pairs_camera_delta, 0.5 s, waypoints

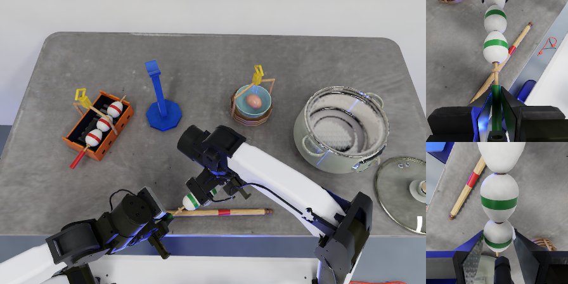R 39 82 755, 15 27 95, -60 -74 31, 41. L -109 184 712, 48 3 88, 60 72 -35, 13. Camera 852, 2 -45 -89

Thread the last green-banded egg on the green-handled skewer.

R: position x=-8 y=+5 z=-2 grip=-6 | L: position x=+0 y=+0 z=+0 grip=-13
